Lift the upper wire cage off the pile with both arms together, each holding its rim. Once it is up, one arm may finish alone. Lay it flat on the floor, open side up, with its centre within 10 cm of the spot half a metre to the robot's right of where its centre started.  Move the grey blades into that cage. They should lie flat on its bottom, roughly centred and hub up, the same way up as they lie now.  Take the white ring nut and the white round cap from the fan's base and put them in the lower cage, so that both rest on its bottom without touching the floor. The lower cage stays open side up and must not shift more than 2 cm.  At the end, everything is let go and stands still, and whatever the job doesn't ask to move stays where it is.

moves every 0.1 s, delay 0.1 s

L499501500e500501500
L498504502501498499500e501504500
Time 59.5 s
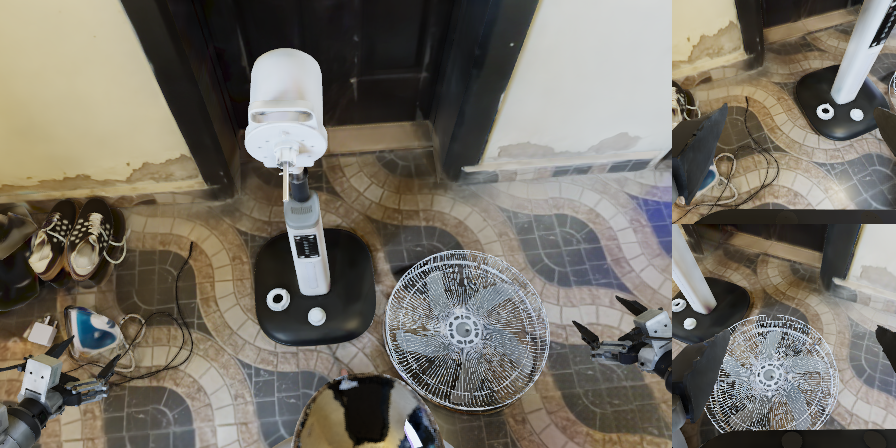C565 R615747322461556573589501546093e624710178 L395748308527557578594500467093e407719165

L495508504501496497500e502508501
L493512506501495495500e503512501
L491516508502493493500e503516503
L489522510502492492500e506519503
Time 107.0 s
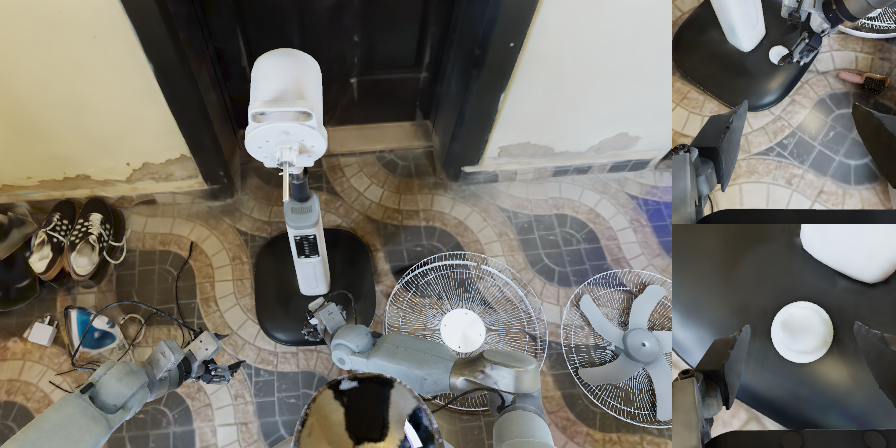C565 R484875356468582547583501555069e581770288 L446806318550577540563500422069e371696223

R499511504500500500460
R501504502500500500460
R502501501500500500460
R501500500500500500460
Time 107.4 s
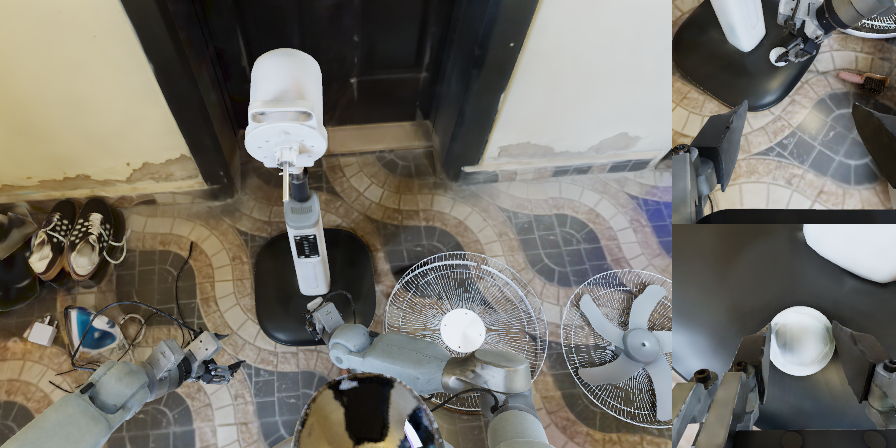C565 R483878357468582547583501555038e578770288 L446806318550577540563500422069e371696223

R501500500500500500463
R502500500500500500463
R501500500500500500463
R501490495
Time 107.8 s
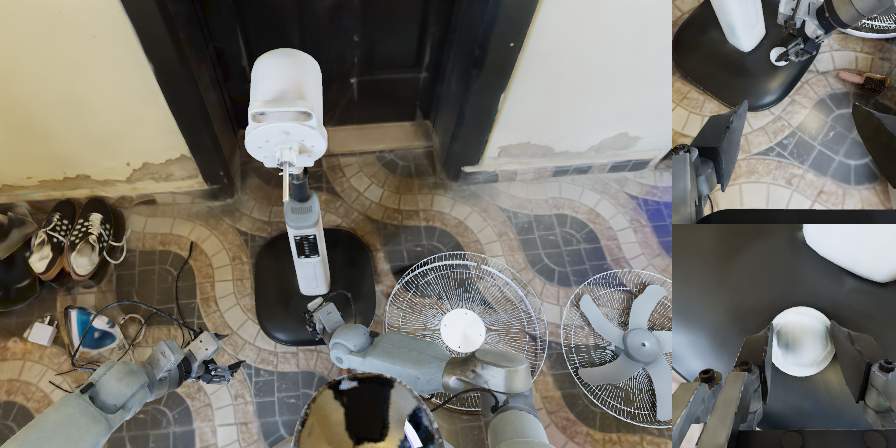C565 R484878357468582547583501555038e579770288 L446806318550577540563500422069e371696223

R500480490
R497474487
R495472486
R496483490
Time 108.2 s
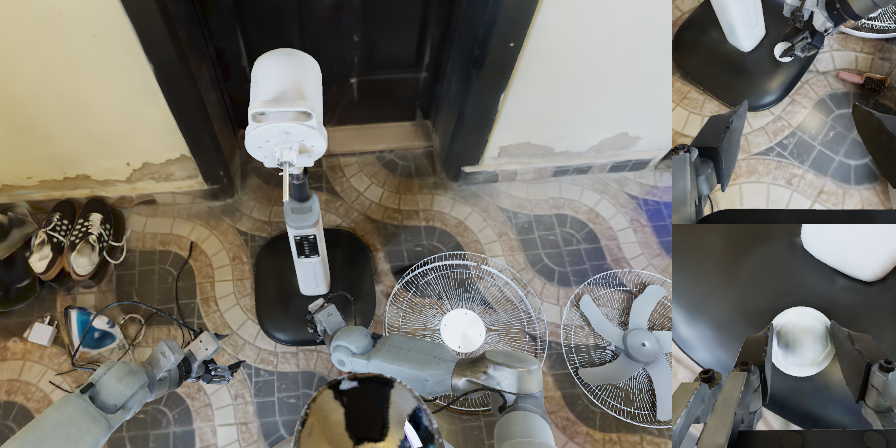C565 R485870353469582547584500555038e583769288 L446806318550577540563500422069e371696223

R496493495
R498499498
hold
hold
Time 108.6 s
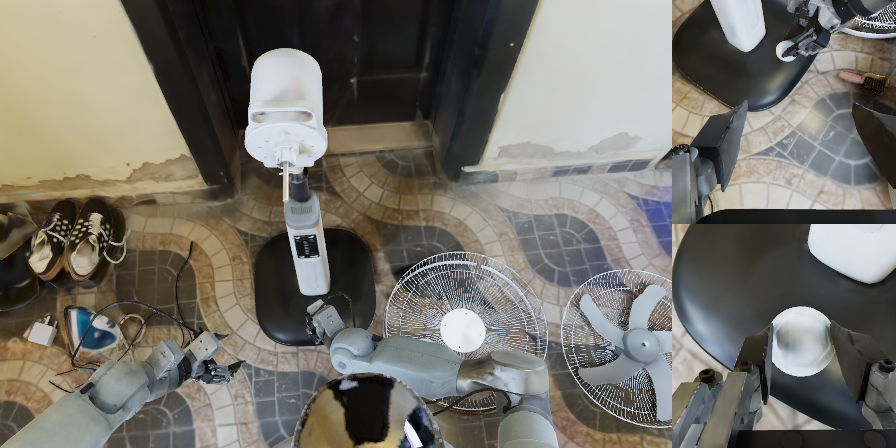C565 R484868352468582547583501555038e586769287 L446806318550577540563500422069e371696223

R512499501
R525498503
R535498506
R534495506
R532494507
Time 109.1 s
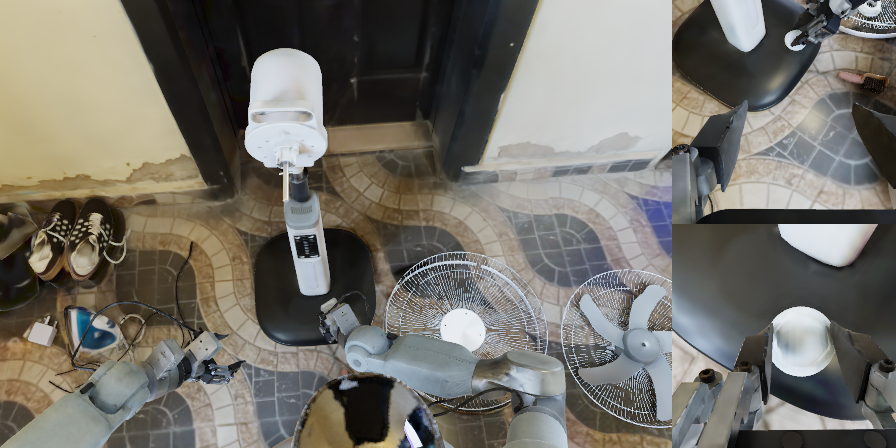C565 R494868353468583546583501555038e593767286 L446806318550577540563500422069e371696223

R532495507
R533496508
R534496508500501500490
R534496508500503500490
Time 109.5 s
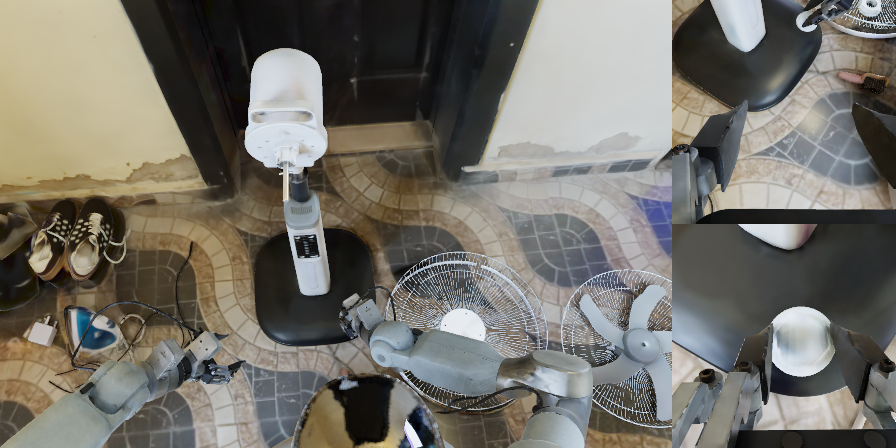C565 R509867356468583546584501555038e604762285 L446806318550577540563500422069e371696223

R533496507501503500490
R533497506501503500490
R534500504500503500490
R533500505500503500490
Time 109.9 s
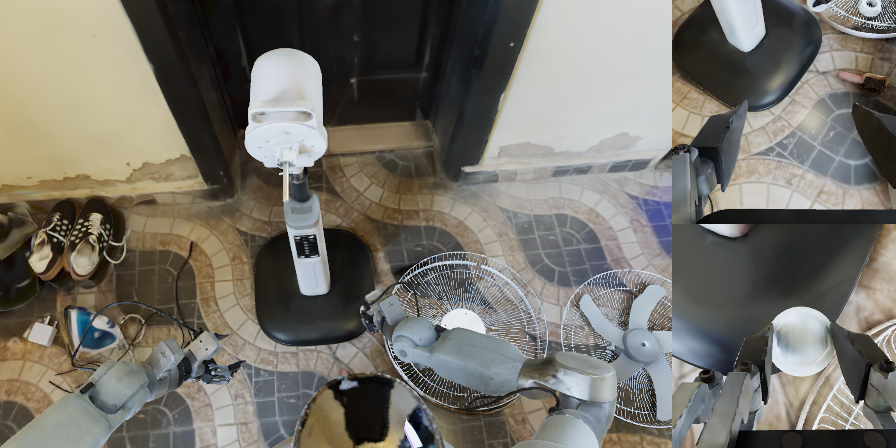C565 R523866359470583548586501551038e612758282 L446806318550577540563500422069e371696223

R534499505500503500490
R534499505500503500490
R534499506500504500490
R534500505500504501490
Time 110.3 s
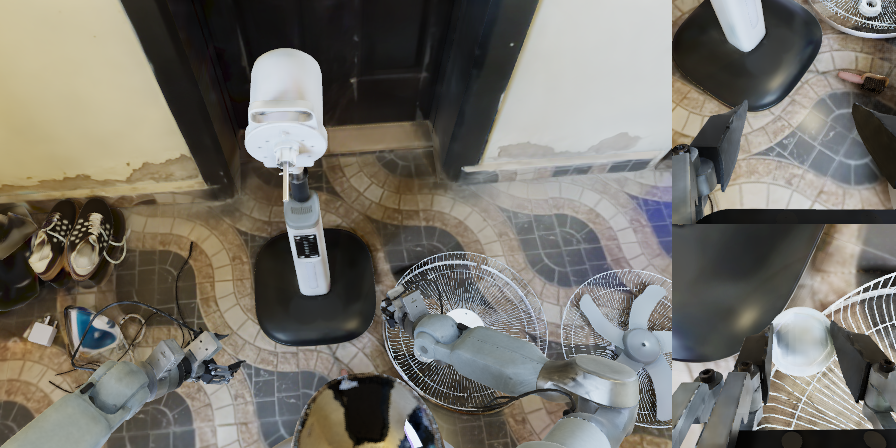C565 R535866361473583549588501548038e618754280 L446806318550577540563500422069e371696223

R534500505500503501490
R537501505500503499490
R537500506500504499490
R535503506500504500490
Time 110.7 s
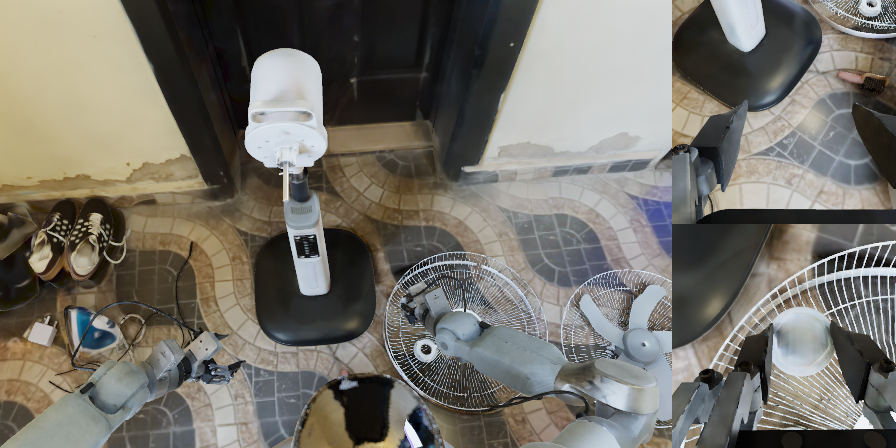C565 R548866363474583550590501544038e623751277 L446806318550577540563500422069e371696223

R536506506501504500490
R533515505
R529522504
R523529503
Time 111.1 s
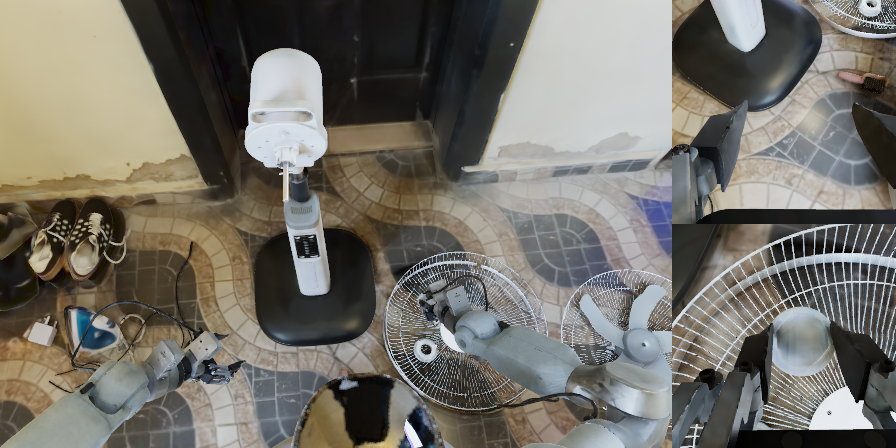C565 R561869366476582552592502540038e625749276 L446806318550577540563500422069e371696223

R518533501
R513531500
R512528500e487515499
R508521500e489513498
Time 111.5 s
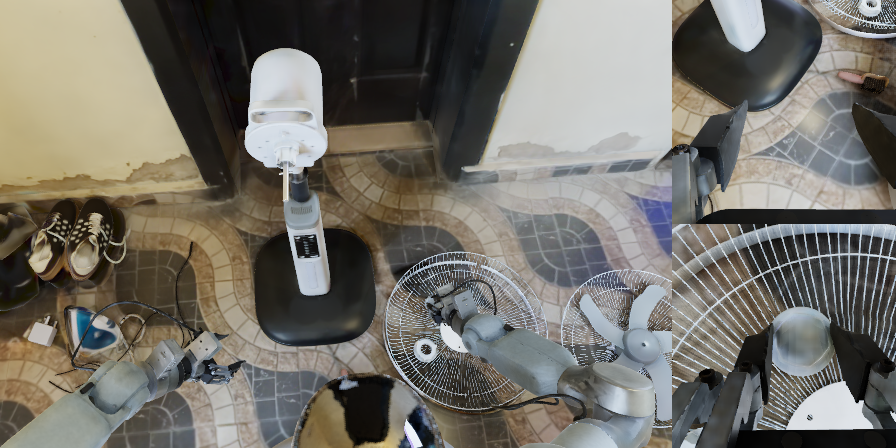C565 R566881366476582552591501540038e621753276 L446806318550577540563500422069e371696223

R505516500
R502507501500501500514
R501501501500500500514
R501498500500500500513
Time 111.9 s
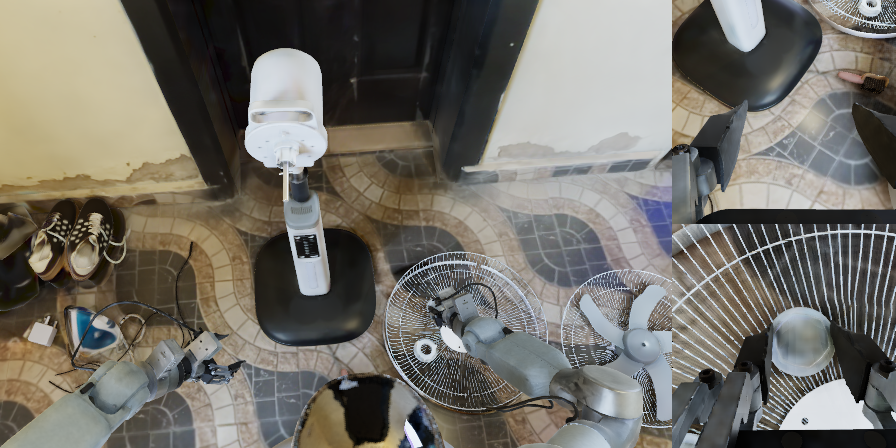C565 R568886366477582552592501540042e619756276 L446806318550577540563500422069e371696223

R501497499500500500505
R502488495
R503479490
R504471487500500500506
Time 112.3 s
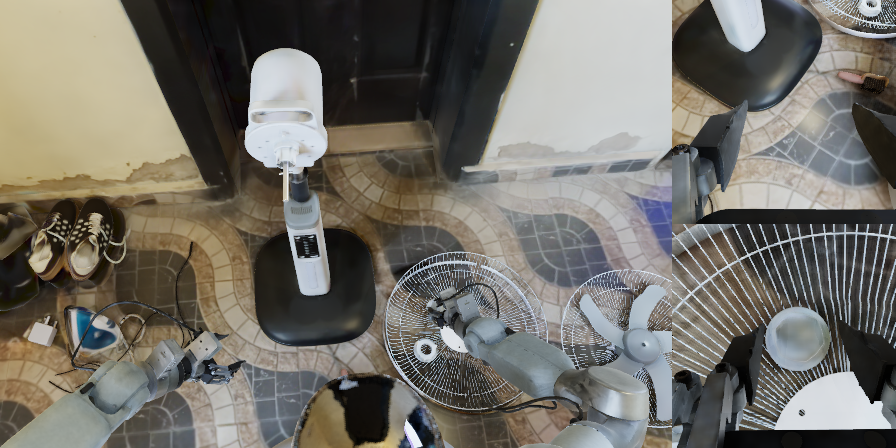C565 R569883365477582552592501540051e621754274 L446806318550577540563500422069e371696223

R502467486500499501506
R501459483500499501518
R504454481500500501516
R502451480500499501525
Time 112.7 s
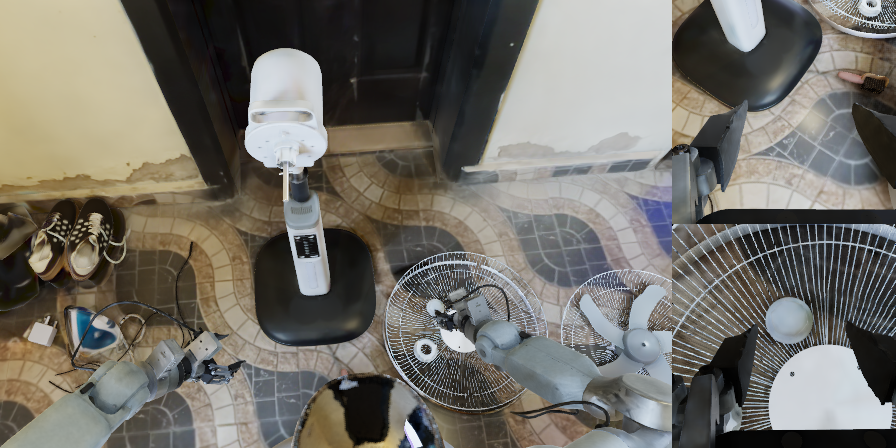C565 R573866358477583551592501539067e633743268 L446806318550577540563500422069e371696223

R502451480500499501517
R501458483501499501520
R500465486501499501512
R498482490500500501508
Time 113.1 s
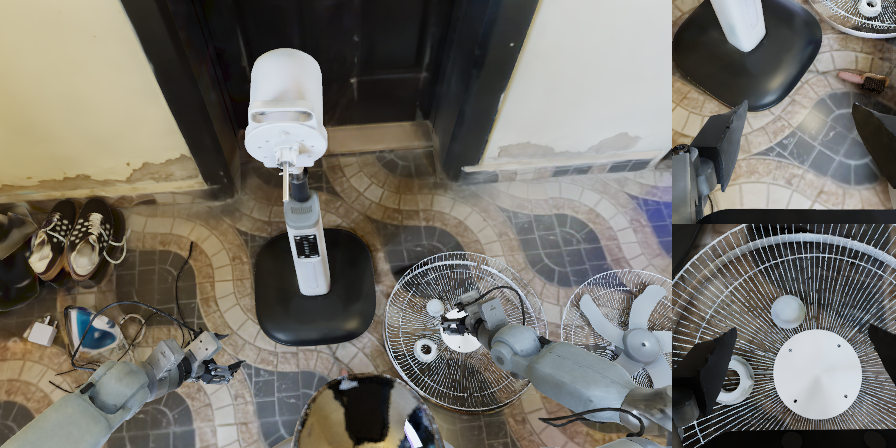C565 R575851352477582552592501540087e641732263 L446806318550577540563500422069e371696223

R498493497
R498499499
hold
hold
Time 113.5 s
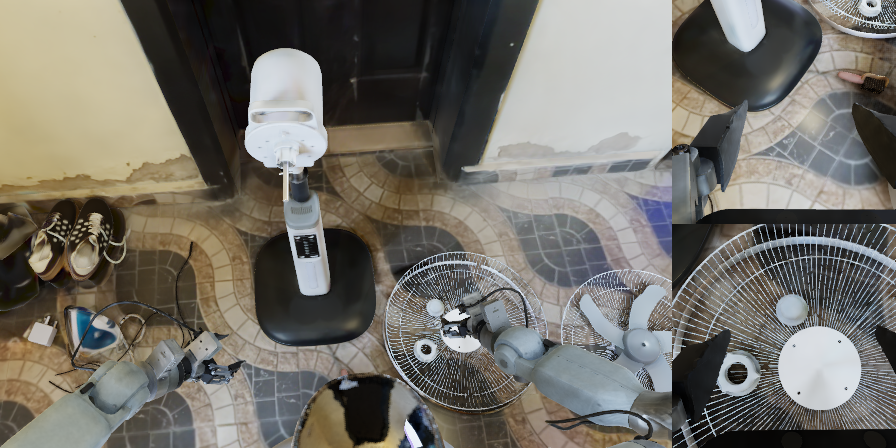C565 R575848350476582552592501540092e642730261 L446806318550577540563500422069e371696223

hold
hold
hold
hold
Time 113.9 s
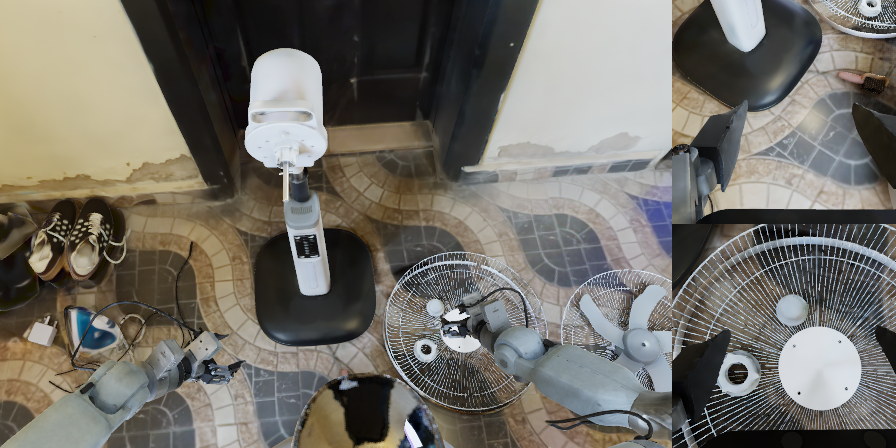C565 R575848350476582552592501540092e642729261 L446806318550577540563500422069e371696223

hold
hold
hold
hold
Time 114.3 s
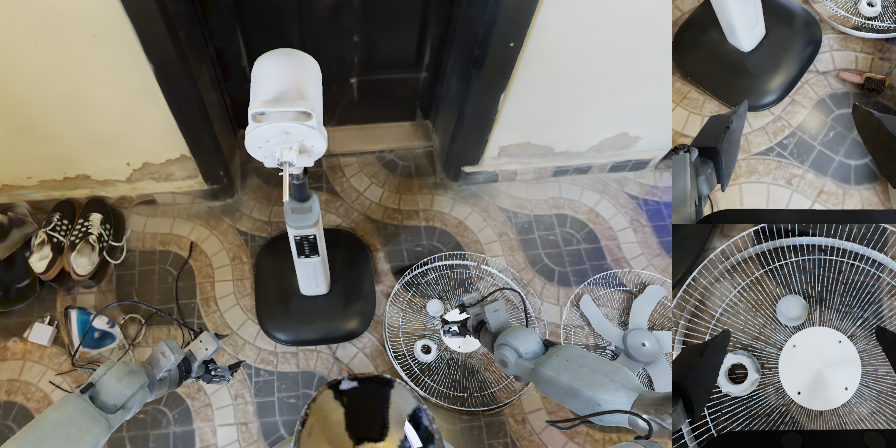C565 R575848350476582552592501540092e642729261 L446806318550577540563500422069e371696223

hold
hold
hold
hold
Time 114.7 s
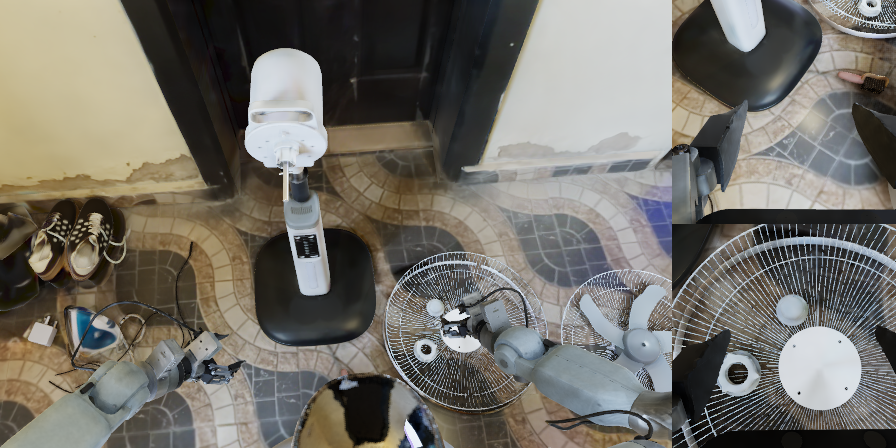C565 R575848350476582552592501540092e642729261 L446806318550577540563500422069e371696223

done
